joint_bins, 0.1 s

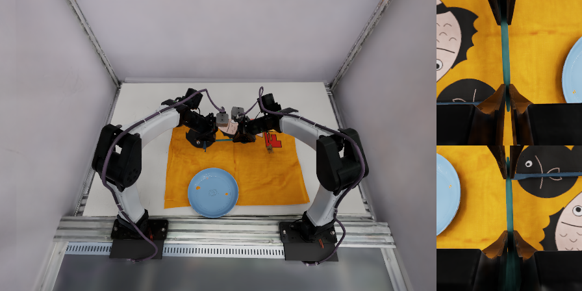R joints 23 106 72 -25 -52 -52, 339 -40 107, -1 85 -52, 100 0 -2, 8. L joints -26 107 80 -37 41 53, 337 44 107, -1 -72 -69, -100 0 1, 6. Camera -111 16 850, 49 1 -87, 2 -100 0

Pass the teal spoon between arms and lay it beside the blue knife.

128 128 128 128 128 128 0 128 128 128 128 128 128 131
